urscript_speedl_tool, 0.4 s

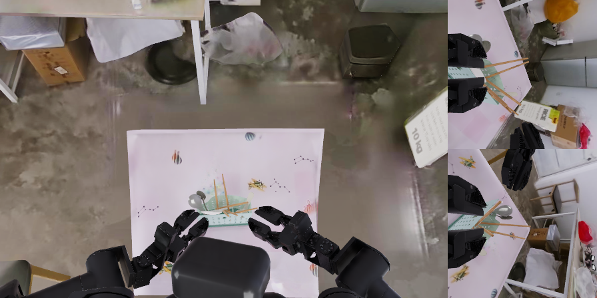R 82 1097 315, -71 44 55, 63 6 77, 21. L -89 1120 318, 55 46 70, 79 -2 -61, 15. Camera 1359, -1 90 44, 100 1 0

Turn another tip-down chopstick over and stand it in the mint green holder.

speedl(in_tool([0.021, 0.029, 0.006, 0.16, -0.06, -0.04]), a=5) # right
rq_move(187) # right
speedl(in_tool([-0.036, 0.017, -0.028, -0.06, 0.00, 0.08]), a=5) # left
rq_move(204) # left
